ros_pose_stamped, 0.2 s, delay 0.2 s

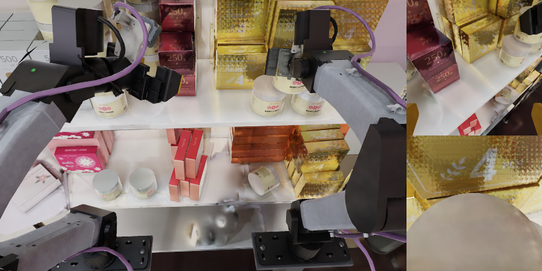R 366 -241 139, 83 -17 -54, -20 -98 0, 90. L 248 82 216, 69 -58 -43, -64 -77 1, 92. Camera -245 8 567, 67 -2 -75, -4 -100 0
right_pose: {position: {x: 0.3655, y: -0.2406, z: 0.1394}, orientation: {x: 0.872, y: -0.090, z: 0.478, w: 0.049}}
right_gripper: {position: 0.0902}
left_pose: {position: {x: 0.2484, y: 0.0818, z: 0.2163}, orientation: {x: 0.795, y: -0.285, z: 0.503, w: 0.185}}
left_gripper: {position: 0.0920}

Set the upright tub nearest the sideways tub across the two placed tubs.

right_pose: {position: {x: 0.3665, y: -0.2490, z: 0.1405}, orientation: {x: 0.859, y: -0.110, z: 0.497, w: 0.060}}
right_gripper: {position: 0.0736}
left_pose: {position: {x: 0.2484, y: 0.0818, z: 0.2163}, orientation: {x: 0.795, y: -0.285, z: 0.503, w: 0.184}}
left_gripper: {position: 0.0930}
